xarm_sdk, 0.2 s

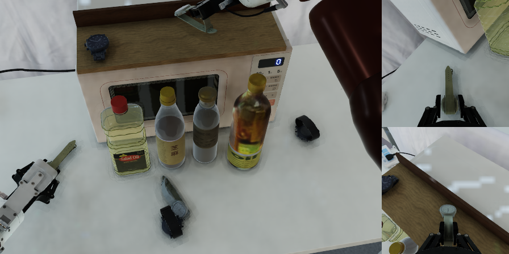R 741 -38 347, 61 44 -66, 60 -80 1, 15. L 630 318 47, 84 -37 -40, -54 -66 -52, 30. Camera 110 90 833, 59 -11 -80, -18 -98 0
right.set_servo_cartesian([741.3, -38.1, 347.2, 179.0, -48.7, 37.4])
right.set_gripper_position(172)
left.set_servo_cartesian([629.9, 317.9, 46.7, -127.5, -49.1, -83.7])
left.set_gripper_position(351)

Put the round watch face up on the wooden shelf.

right.set_servo_cartesian([740.9, -36.4, 339.0, 179.9, -48.7, 36.8])
right.set_gripper_position(0)
left.set_servo_cartesian([630.0, 318.0, 46.8, -127.5, -49.2, -83.6])
left.set_gripper_position(340)
